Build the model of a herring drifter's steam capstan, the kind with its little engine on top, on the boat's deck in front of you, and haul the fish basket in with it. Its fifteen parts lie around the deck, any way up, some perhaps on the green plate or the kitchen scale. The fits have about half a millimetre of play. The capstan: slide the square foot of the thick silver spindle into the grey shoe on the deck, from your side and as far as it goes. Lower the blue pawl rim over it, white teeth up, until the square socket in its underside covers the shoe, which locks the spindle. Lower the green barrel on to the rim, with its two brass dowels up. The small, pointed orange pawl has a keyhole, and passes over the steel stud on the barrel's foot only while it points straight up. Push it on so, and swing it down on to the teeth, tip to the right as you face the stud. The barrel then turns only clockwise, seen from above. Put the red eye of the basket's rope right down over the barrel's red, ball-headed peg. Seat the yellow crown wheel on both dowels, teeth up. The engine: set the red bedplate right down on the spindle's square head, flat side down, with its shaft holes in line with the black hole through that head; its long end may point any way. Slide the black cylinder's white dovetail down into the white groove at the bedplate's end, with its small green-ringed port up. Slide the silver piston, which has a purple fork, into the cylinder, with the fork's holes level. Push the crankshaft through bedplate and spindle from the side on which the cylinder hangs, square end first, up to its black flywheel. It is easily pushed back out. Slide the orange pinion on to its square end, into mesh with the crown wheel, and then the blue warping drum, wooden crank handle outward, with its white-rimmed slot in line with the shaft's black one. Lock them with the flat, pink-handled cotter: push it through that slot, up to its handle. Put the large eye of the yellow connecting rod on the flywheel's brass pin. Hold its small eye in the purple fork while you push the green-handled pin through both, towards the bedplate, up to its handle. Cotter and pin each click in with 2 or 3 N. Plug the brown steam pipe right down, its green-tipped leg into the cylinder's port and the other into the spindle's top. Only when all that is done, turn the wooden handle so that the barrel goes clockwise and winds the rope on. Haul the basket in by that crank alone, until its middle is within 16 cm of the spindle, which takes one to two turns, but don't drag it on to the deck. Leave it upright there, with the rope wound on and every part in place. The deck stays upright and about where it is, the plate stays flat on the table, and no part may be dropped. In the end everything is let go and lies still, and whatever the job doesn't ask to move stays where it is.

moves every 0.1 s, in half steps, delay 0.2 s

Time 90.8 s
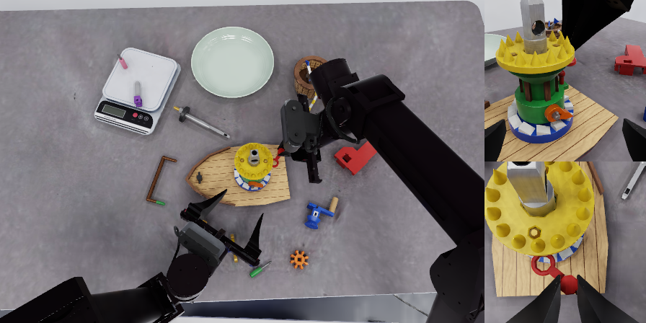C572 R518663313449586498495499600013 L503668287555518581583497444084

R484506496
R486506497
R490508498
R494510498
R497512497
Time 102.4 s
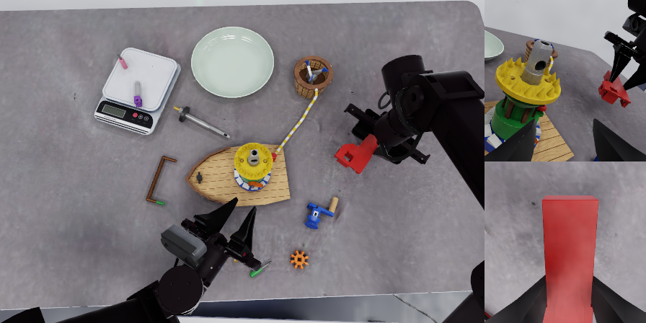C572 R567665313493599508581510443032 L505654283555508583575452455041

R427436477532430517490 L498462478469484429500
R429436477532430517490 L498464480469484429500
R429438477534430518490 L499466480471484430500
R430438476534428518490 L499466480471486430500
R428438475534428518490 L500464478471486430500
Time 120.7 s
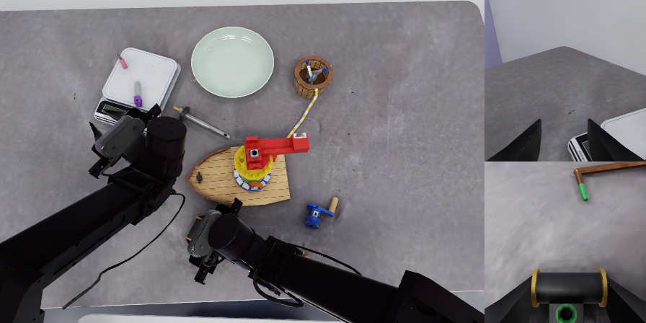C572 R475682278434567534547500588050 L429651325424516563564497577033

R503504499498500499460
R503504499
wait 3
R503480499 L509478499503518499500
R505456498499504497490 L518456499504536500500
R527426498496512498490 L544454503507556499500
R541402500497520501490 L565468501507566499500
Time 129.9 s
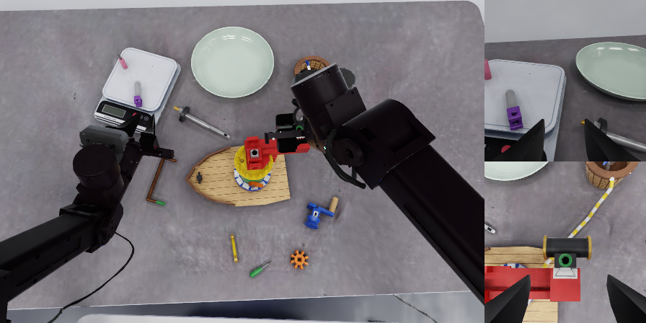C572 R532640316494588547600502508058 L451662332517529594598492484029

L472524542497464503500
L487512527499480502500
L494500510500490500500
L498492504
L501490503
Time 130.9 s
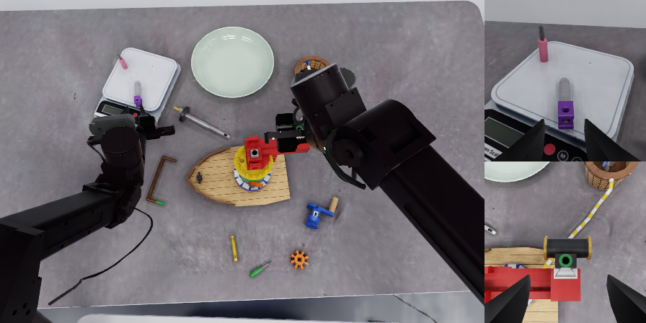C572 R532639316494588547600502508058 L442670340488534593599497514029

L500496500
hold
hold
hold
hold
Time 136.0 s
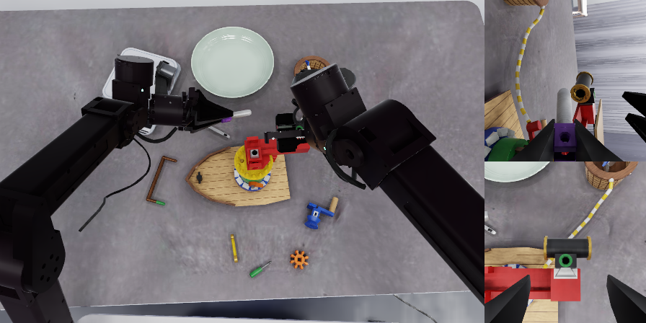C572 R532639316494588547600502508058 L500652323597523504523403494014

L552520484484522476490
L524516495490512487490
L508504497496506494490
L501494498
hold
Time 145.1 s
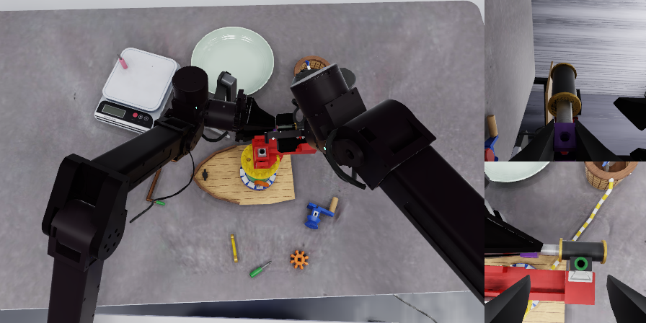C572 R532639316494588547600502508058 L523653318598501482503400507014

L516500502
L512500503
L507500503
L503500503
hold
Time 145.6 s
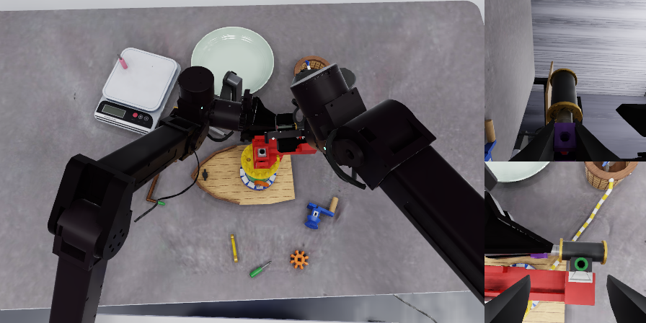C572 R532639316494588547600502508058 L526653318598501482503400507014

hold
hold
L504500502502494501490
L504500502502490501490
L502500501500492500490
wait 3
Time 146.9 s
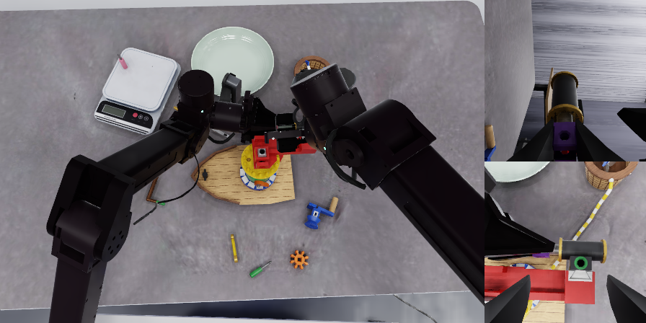C572 R532639316494588547600502508058 L527654318599502487503400508019

L496496498
hold
hold
hold
hold
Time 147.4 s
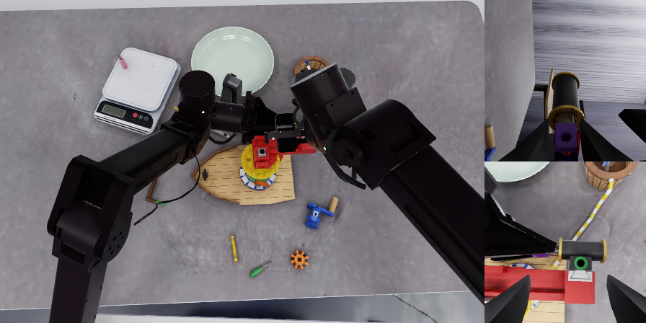C572 R532639316494588547600502508058 L527654318599502486503400508023

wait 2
L484500517
L467500532
L436506550508494507500
L419514555515492517500
L393516551528488527500
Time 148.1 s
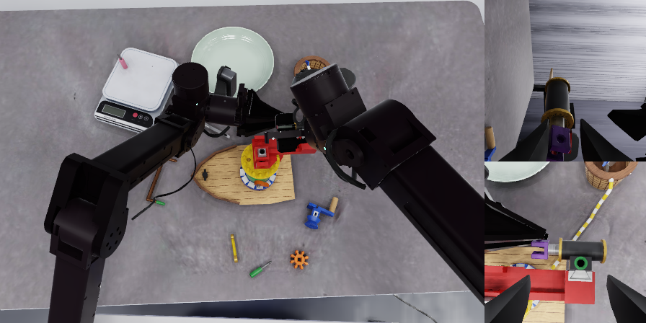C572 R532639316494588547600502508058 L522652323599502487502400506023

L376512540540484534500
L367516534550480542500
L367520534555480546500
L372516534557480550500
L373512536559478550500
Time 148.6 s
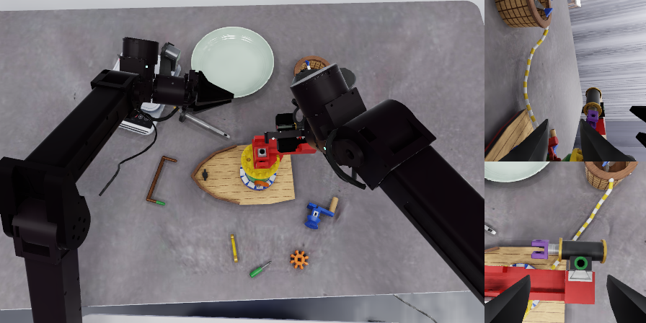C572 R532639316494588547600502508058 L495655335596527504527405482023

L375512537559478550500
L375512542560476548500
L371510545560476548500
L367506549562476549500
L367504549558478548500
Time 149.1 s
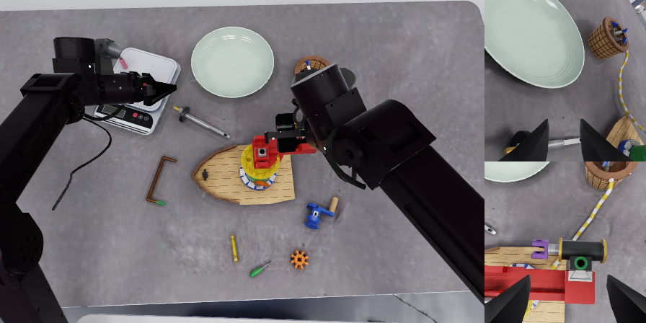C572 R532639316494588547600502508058 L464659344577551539564439454023

L369504550553480544500
L388506547542484535500
L404508545534486529500
L446522543524492521500
L476536542516494513500
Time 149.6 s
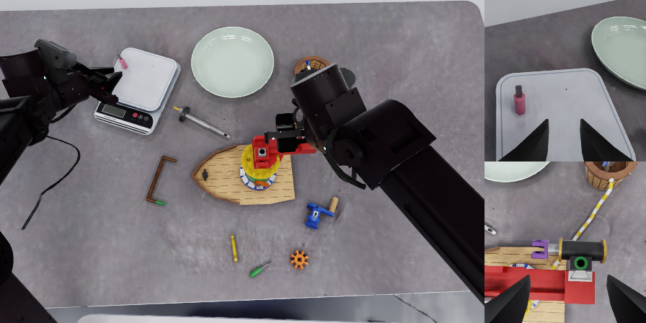C572 R532639316494588547600502508058 L435661355552551569584481450023

L498526527508498506500
L501506513
L502496505
hold
hold
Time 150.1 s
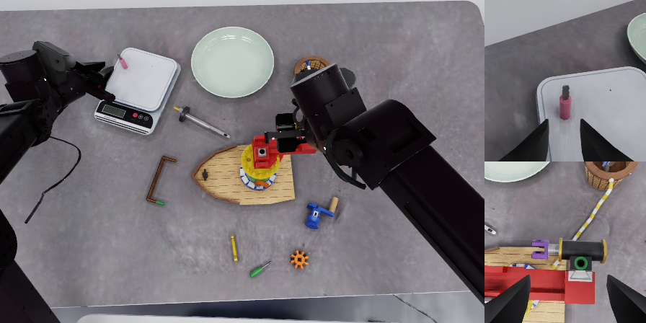C572 R532639316494588547600502508058 L427666362544547576588496452023

hold
hold
hold
hold
hold
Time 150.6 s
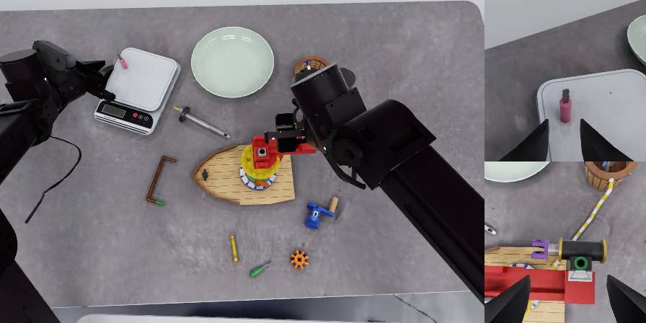C572 R532639316494588547600502508058 L427666363544546577587497452023

L507516509498498499500
L514528519497496501500
L519534527
L519532534
L512524529
L508518523
L505506515
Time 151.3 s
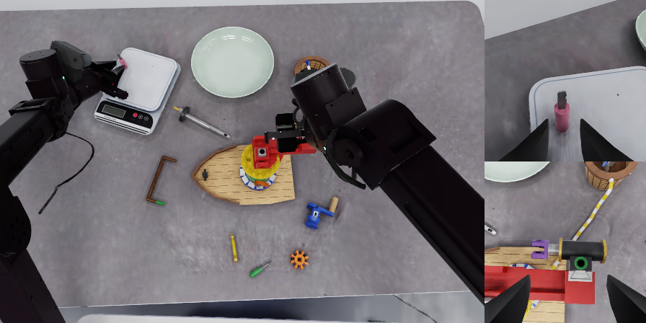C572 R532639316494588547600502508058 L431672367543548577588496453023

L501498507
L499496502
L499496502
L499496502
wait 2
L499498502500500500477
L499498502500500500477
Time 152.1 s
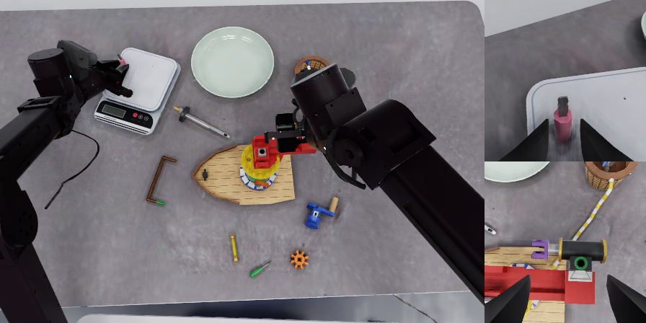C572 R532639316494588547600502508058 L432675370543548577588496453023

L498500499500500500490
L499502497500500500490
L501502498500500500490
hold
hold
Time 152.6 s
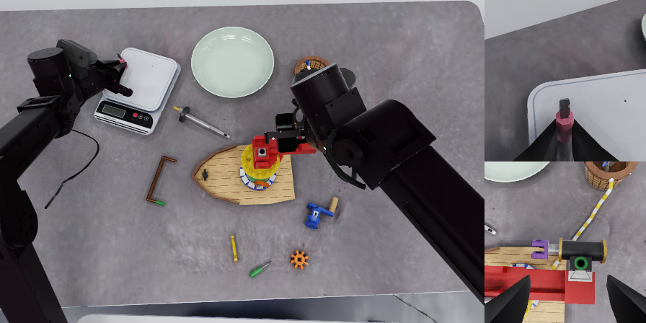C572 R532639316494588547600502508058 L432675370543548577588497453010

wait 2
L501476498498498499490
L502454496494496498490
L520450461484490496490
L540458428476486495490
L560486395462478493490
L565506379450472490490
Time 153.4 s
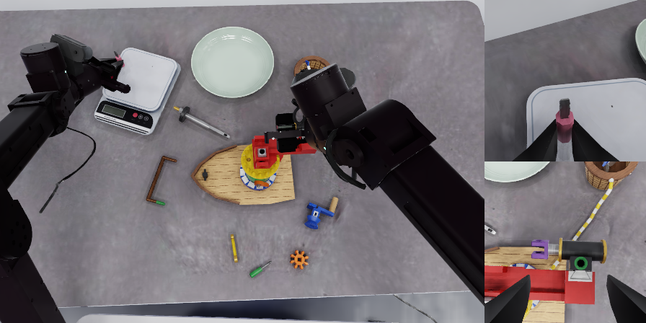C572 R532639316494588547600502508058 L432669368540550577590494457010

L563514372442464489490
L561516372438460488490
L560518369434458488490
L559520366430456486490
L557520366429454488490
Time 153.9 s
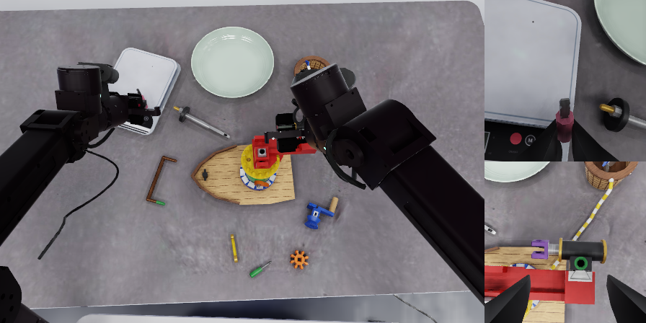C572 R532639316494588547600502508058 L448668340530574560596476482010

L556516369429454488490
L556514369431454489490
L557512366429454488490
L561512363431456489490
L563512362433458490490
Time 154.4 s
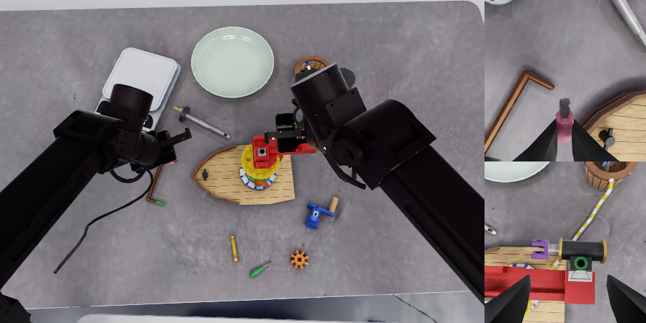C572 R532639316494588547600502508058 L464672309524595522591470530010

L563518364437462491490
L560516369442464494490
L553518388455470494490
L545520402463476496490
L530530437476482496490
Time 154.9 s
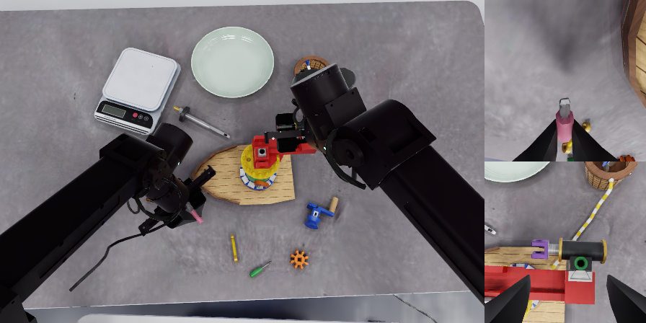C572 R532639316494588547600502508058 L481676275532592479573490568010

L518538462481486499490
L506524485489492500490
L499508491493496501490
L499498493
L497498492
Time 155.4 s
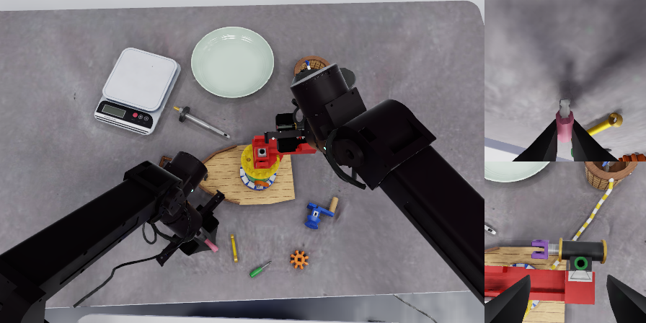C572 R532639316494588547600502508058 L487683264537587469564499577010

L497498492
L495498491
L496498494
L497500497
hold
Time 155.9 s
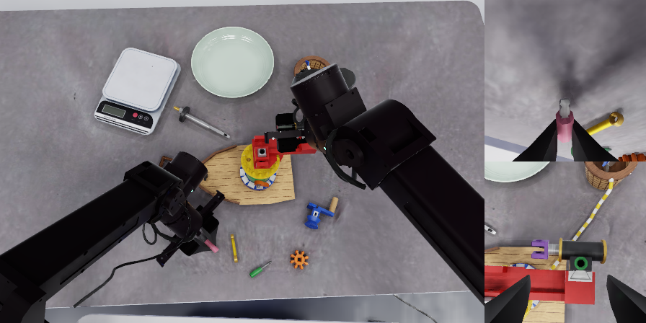C572 R532639316494588547600502508058 L487683263537587468564501577010

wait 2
L500504500
L500510500502500501490
L500514500
L500516500
L500516500502500501490
L500518500
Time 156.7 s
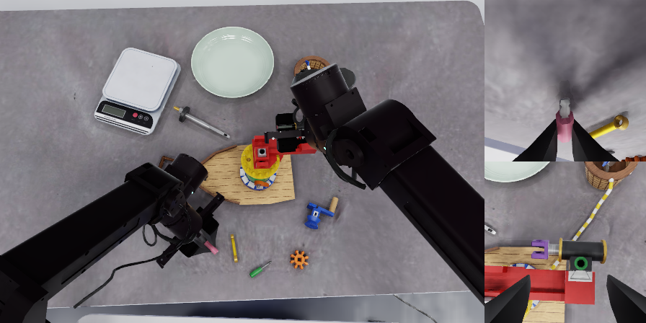C572 R532639316494588547600502508058 L487684263537587468564501577010

L499512502
L499506502
L499504502
hold
hold
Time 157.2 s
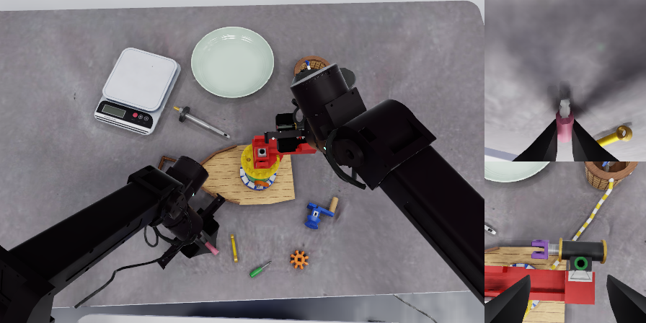C572 R532639316494588547600502508058 L487686263537587469564501577010

hold
hold
L500502500502500501514
L500502500502500501509
L500500500500502500506
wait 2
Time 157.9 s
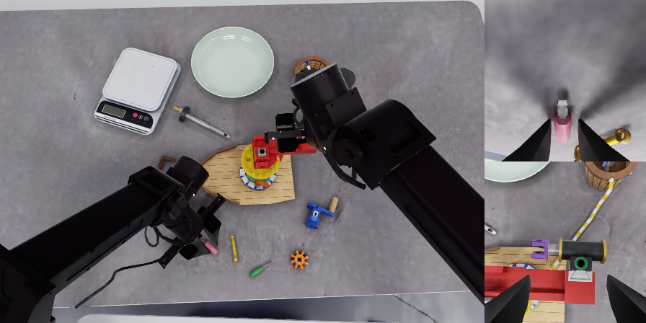C572 R532639316494588547600502508058 L487686263537588469564500577019

hold
hold
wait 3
L491480507500500500536
L484462513500498500536
L473442534508496506522
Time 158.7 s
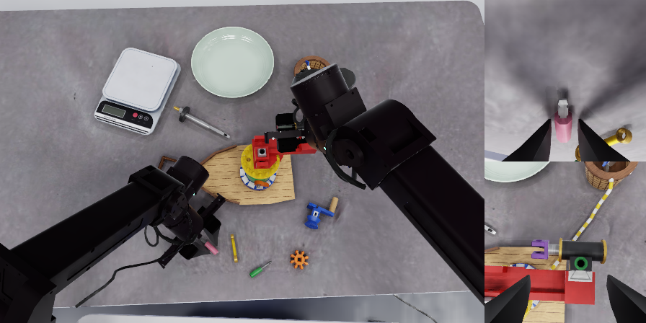C572 R532639316494588547600502508058 L487686263536588469565501576026

L468432552515494511505
L466442588528488522500
L469458613537482530500
L472472631545476538500
L472478638551472540500
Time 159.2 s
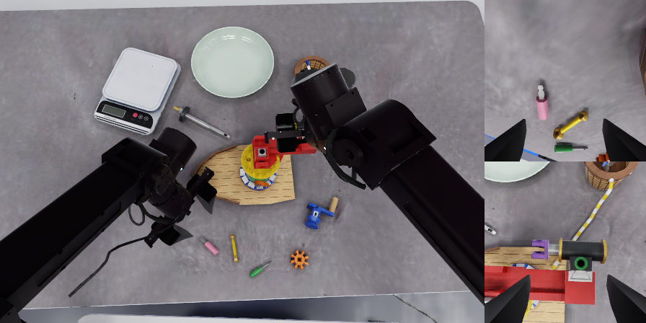C572 R532639316494588547600502508058 L482673277530594483561495579055

L473482640553470544500
L476482642556470542500
L475486639555472540500
L474486636552474536500
L477492620542480530500
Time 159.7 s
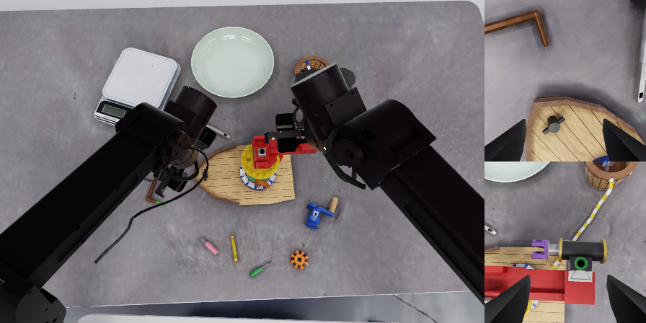C572 R532639316494588547600502508058 L476669310497597525549479585055

L481500605533484524500
L482518575524488516500
L480530554519490512500
L488520530510494506500
L494508515506496502500
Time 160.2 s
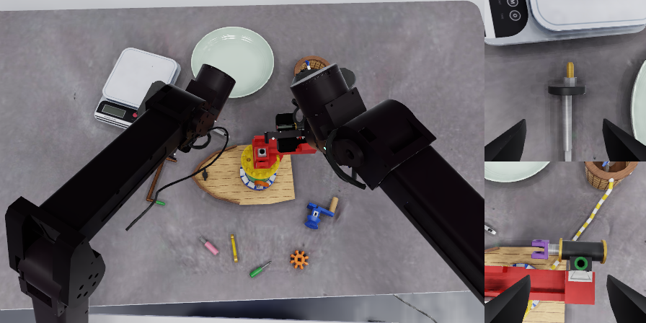C572 R532639316494588547600502508058 L471670333475585547544467583055

L497500507
L497498507
L497498507
L497498507
L498500506
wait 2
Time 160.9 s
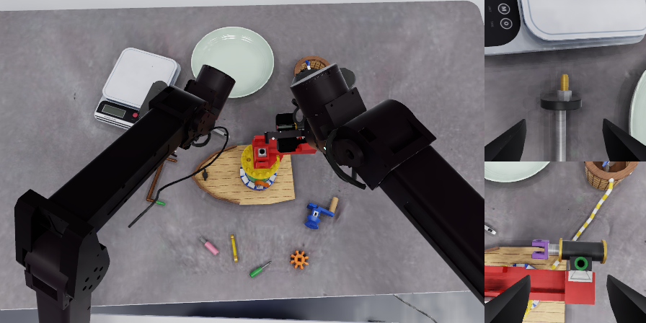C572 R532639316494588547600502508058 L470673337472582550543465583055

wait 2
L497516507502502501500
L494532515
L490546520
L490550520
L493540517
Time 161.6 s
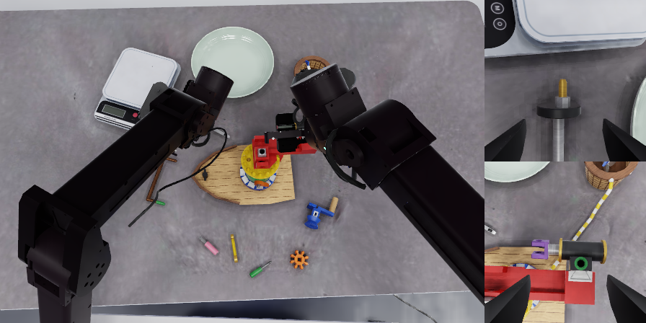C572 R532639316494588547600502508058 L469675339472581551542463583055

L497532512
L501516507
L504508502
L505504498
L505502498
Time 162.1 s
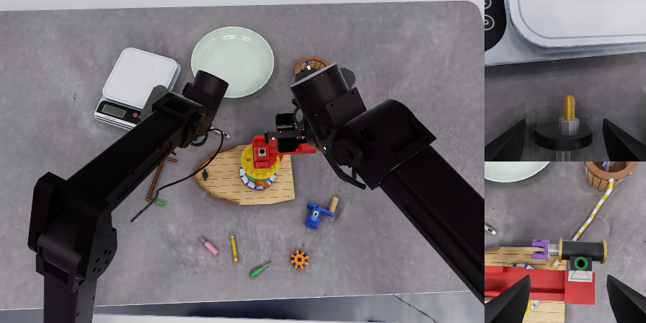C572 R532639316494588547600502508058 L467684342471581551542463583055

L503502497
L503502497
L503502499
hold
hold
hold
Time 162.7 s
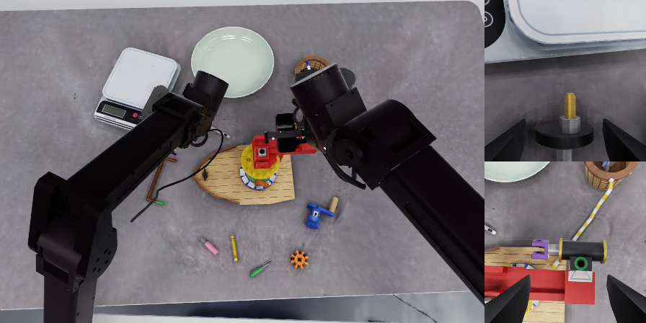C572 R532639316494588547600502508058 L467684342472581551543464583055

L500500500500500500460
L500500500500500500460
L500500500500500500460
L500500500500500500461
L500500500500500500461
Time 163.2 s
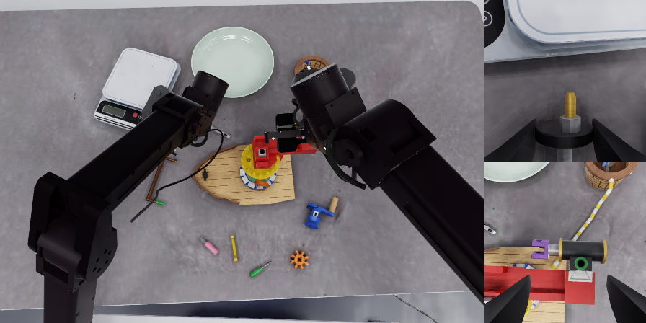C572 R532639316494588547600502508058 L467684342472582551543464583039

L500500500500500500461
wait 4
L502480501501504498490
L501458503499506497490
L526438511496522490490
L545426521493538484490
L571434521491554479490
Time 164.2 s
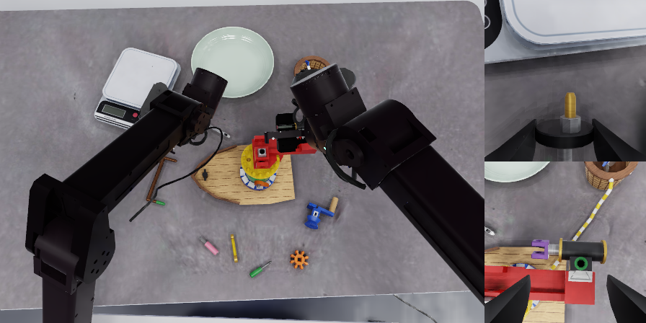C572 R532639316494588547600502508058 L468681342475583550546464581039

L583444519492564477490
L588454512495570476490
L586458507498572478490
L584454502505568478490
L581448498508566480490
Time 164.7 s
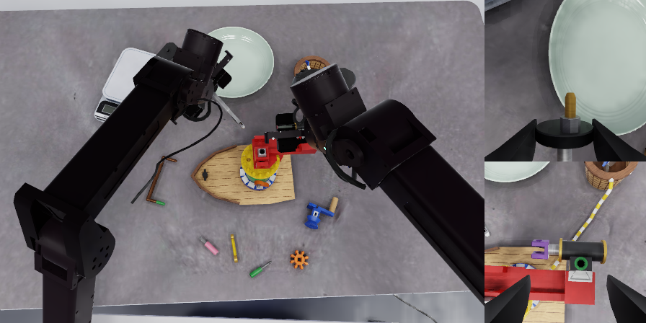C572 R532639316494588547600502508058 L486665347514586549569456557039

L578454495510558480490
L573462491511552483490
L565488490510540487490
L561510488509532489490
L539512494507518492490
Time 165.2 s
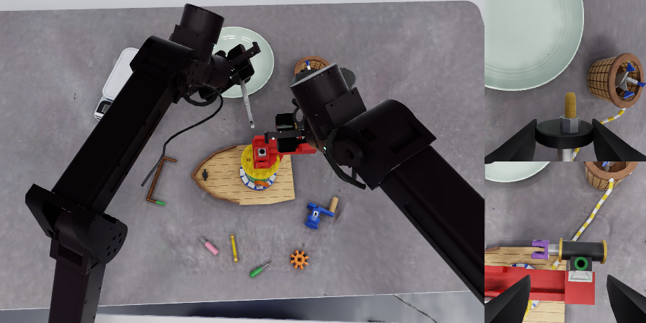C572 R532639316494588547600502508058 L504655347548578540579442520039

L519502501504508495490
L507494505503504497490
L505492504
L504498502
L504498502
